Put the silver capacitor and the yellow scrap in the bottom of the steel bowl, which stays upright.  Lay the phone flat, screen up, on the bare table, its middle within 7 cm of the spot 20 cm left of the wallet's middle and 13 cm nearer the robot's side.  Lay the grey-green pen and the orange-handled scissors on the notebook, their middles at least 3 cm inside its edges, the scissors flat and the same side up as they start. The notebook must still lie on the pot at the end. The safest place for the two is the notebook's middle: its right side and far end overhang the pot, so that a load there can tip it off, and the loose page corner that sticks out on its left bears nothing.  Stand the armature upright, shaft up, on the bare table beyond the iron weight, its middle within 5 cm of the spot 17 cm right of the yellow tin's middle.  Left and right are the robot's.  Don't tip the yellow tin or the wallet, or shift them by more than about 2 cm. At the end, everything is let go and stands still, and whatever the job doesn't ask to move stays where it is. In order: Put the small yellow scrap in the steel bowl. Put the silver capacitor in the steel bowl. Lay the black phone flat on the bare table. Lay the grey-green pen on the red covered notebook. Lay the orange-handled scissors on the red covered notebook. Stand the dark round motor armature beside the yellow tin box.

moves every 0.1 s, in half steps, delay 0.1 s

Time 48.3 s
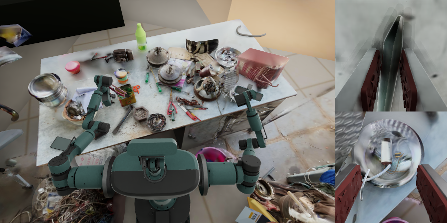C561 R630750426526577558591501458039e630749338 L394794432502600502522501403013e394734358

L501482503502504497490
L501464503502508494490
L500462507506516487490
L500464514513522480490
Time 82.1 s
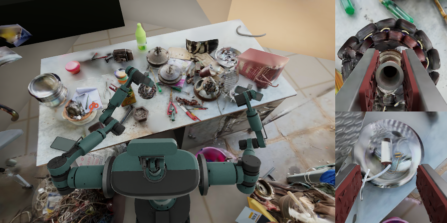C561 R630750426526577558591501458039e630749338 L467749444522589539588499453014e421722359

hold
L499546504e497526493
L499632504e491576477
L499652494e488586471
L499588490e495548482
L499518497
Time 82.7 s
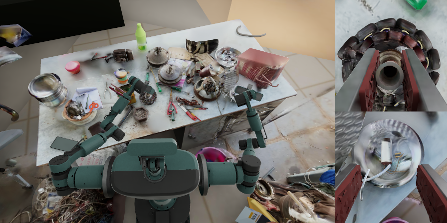C561 R630750426526577558591501458039e630749338 L466770444521589540588500453014e419732355

hold
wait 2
L499502497498500499527
L498502499498500499527
L500500500499500502520
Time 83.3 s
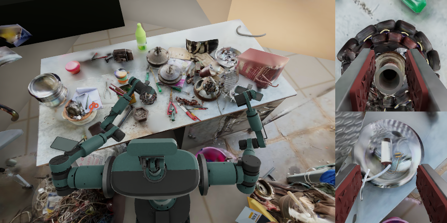C561 R630750426526577558591501458039e630749338 L467770445522589541588500453029e419733355

hold
hold
hold
hold
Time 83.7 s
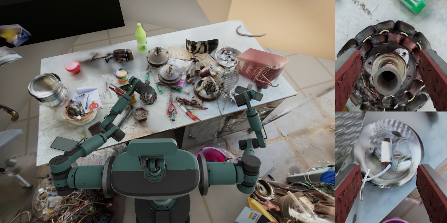C561 R630750426526577558591501458039e630749338 L467770445522589540588500453040e420733355

L495486492
L493470486
L488458478
L486450474
L481442464
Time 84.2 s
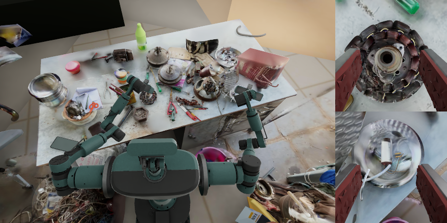C561 R630750426526577558591501458039e630749338 L466762441522589541588500452040e419733355

L477436454
L475438448
L475434443
L475434443
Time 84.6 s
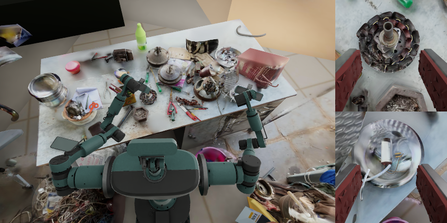C561 R630750426526577558591501458039e630749338 L460748431522589541588500453040e419734355

L476434446
L481448459
L487462472
L493484486
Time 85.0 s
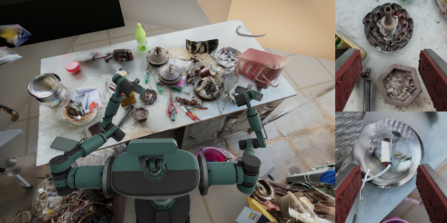C561 R630750426526577558591501458039e630749338 L456736421521589540588500453040e420732355

L499496497
hold
hold
hold
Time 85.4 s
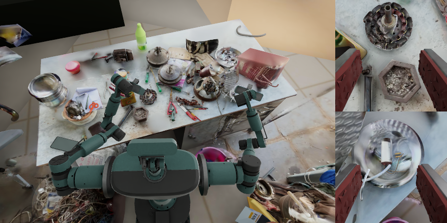C561 R630750426526577558591501458039e630749338 L455735420522589541588500453040e420732355

hold
hold
hold
hold
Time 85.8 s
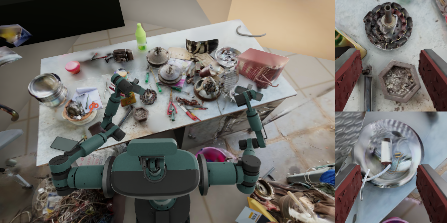C561 R630750426526577558591501458039e630749338 L455735420522589541588500453040e420732355

hold
hold
hold
hold
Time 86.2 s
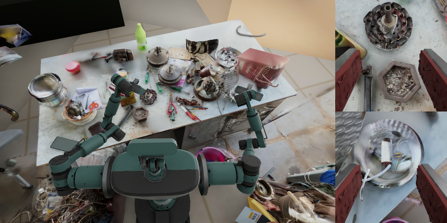C561 R630750426526577558591501458039e630749338 L455735420522589541588500453040e420732355

hold
hold
hold
hold
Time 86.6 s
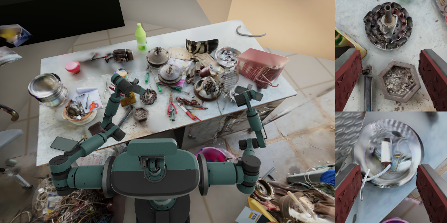C561 R630750426526577558591501458039e630749338 L455735420522589541588500453040e420732355

done
